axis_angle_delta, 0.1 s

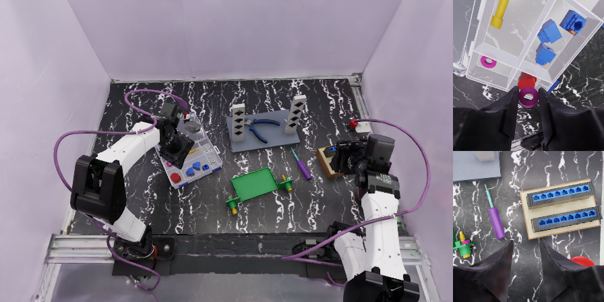R 248 -331 160, 79 5 -61, 7 -100 1, 36. L 275 207 85, 17 -19 -97, -56 -83 6, 25. Camera -186 13 939, 51 2 -86, 1 -100 -2

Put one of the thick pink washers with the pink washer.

right position: 0.0 0.0 0.0; rotation: -0.61 0.03 -0.79 0.1; gripper: 3.7
left position: 2.3 2.1 -0.3; rotation: 0.00 -0.51 -0.86 9.3; gripper: 1.5
